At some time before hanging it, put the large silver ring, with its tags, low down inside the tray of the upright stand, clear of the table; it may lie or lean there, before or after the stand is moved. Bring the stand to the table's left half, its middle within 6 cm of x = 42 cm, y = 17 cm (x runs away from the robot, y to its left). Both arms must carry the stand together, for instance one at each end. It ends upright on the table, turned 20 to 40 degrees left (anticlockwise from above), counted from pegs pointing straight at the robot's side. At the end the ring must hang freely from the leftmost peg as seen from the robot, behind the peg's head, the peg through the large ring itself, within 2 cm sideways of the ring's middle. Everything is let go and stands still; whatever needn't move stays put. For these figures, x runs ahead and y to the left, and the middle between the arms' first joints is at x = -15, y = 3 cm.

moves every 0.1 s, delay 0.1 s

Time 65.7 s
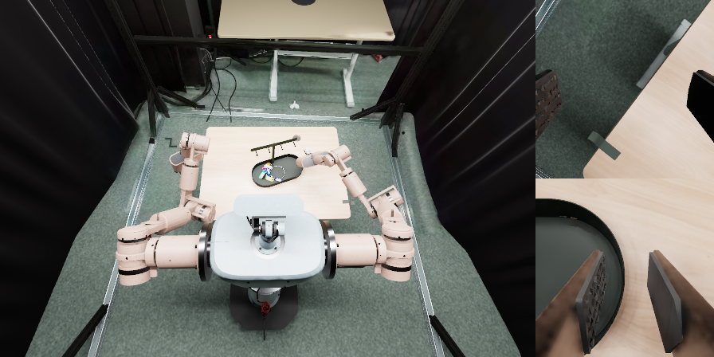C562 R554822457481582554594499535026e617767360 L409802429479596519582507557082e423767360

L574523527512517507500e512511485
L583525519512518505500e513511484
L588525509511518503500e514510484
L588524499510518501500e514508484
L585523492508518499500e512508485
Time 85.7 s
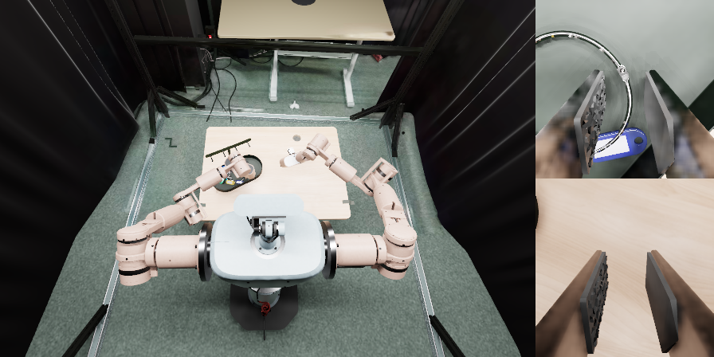C562 R533812446483588544593500536024e609748377 L474836436507597524593502463024e417761369

L500503499
L500503500
L500503500
L500502500
L500502500
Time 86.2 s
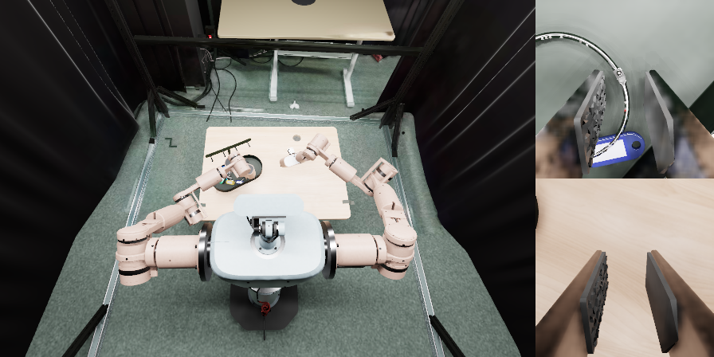C562 R533812446483588544593500536024e609748377 L474836436508597523593501463024e417761369

L499502500499500500500
L499503500
L500503500
L500503500499500499500
L500500500500500500500
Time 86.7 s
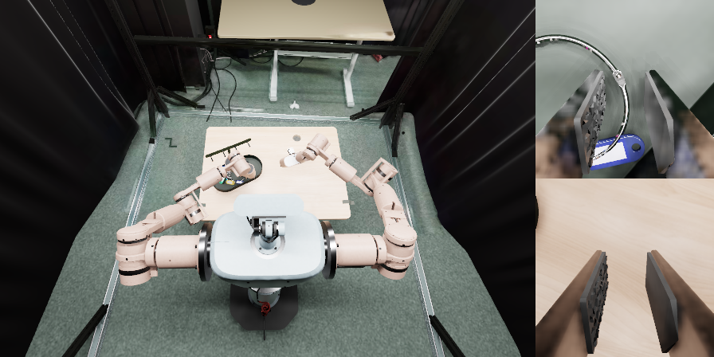C562 R533812446483588544593500536024e609748377 L475836437509597522593500462024e418761369

L500500500
hold
hold
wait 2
L500501500500500499495
L500502500500500499495
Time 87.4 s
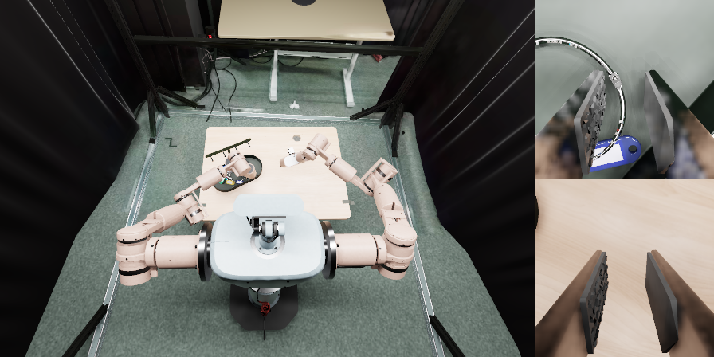C562 R533812446483588544593500536024e609748377 L475837437509597522593500462023e418761369

L500502500500500500495
L500503500500500500495
L500502500500500500495
L500501499500500500495
L499504496499500500495
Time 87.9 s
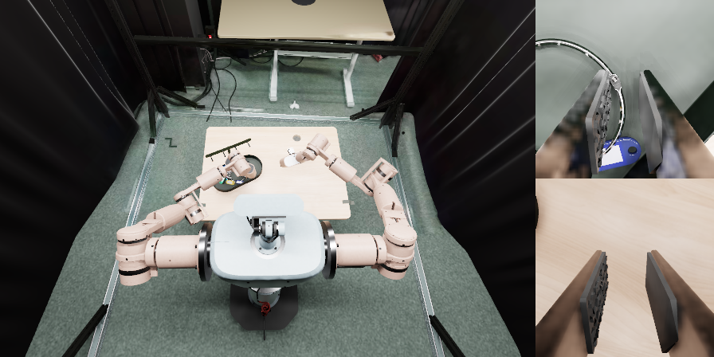C562 R533812446483588544593500536024e609748377 L475837437509597523593500462016e418761369

L499501499500500500495
L499501500500500500495
L500501500500500499495
L501500500500500499495
L500501499500500500495
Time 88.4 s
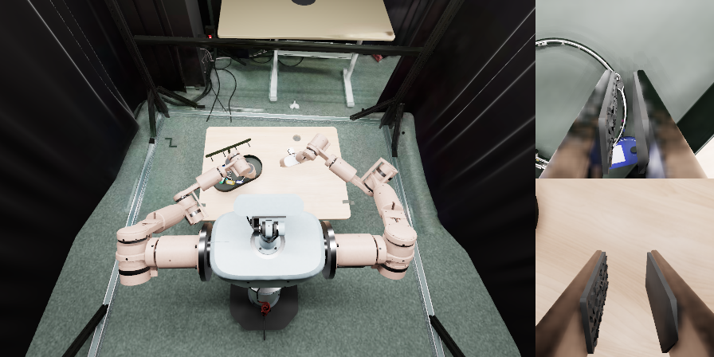C562 R533812446483588544593500536024e609748377 L475837437509597523593500462008e418761369

L500501499500500500495
L500500499500500500495
hold
hold
hold
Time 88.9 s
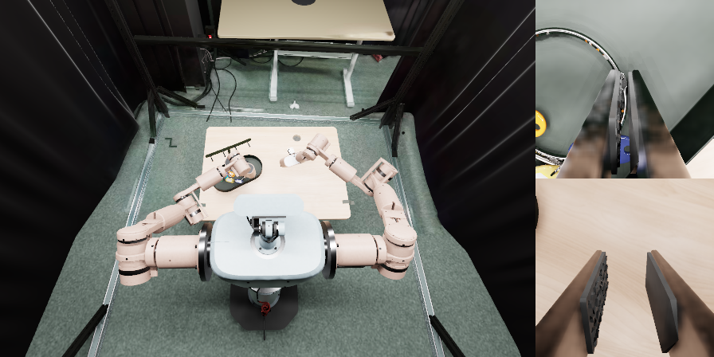C562 R533812446483588544593500536024e609748377 L475836437509597523593500463003e418761369

L500501500500501500507
hold
hold
hold
hold
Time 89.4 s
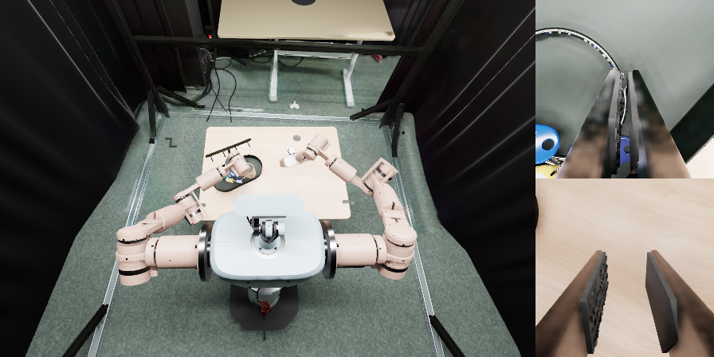C562 R533812446483588544593500536024e609748377 L475836437509597523593500462003e418761369

hold
hold
hold
hold
hold
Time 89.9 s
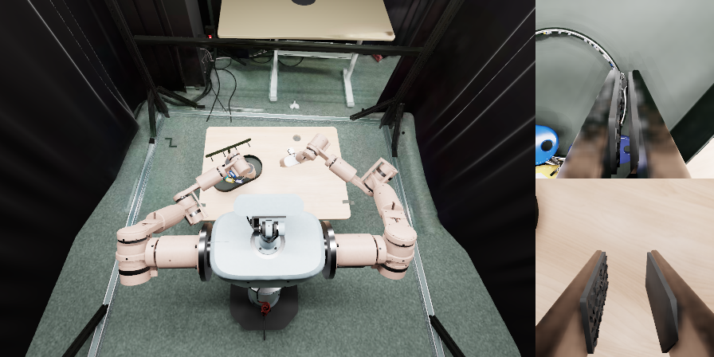C562 R533812446483588544593500536024e609748377 L475836437509597523593500462003e418761369

L499494498496503505514
L499488497493507511514
L500490499495504508507
L502491498494506502500
L498493494490510501500
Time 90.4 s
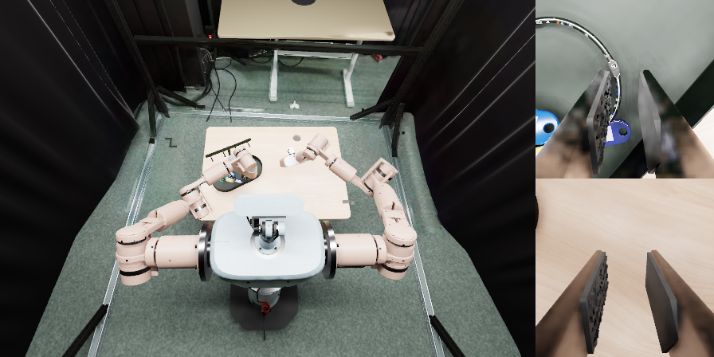C562 R533812446483588544593500536024e609748377 L475835434501599514589505454016e425754373

L498495497493506501500
L501496501
L502497502
hold
hold
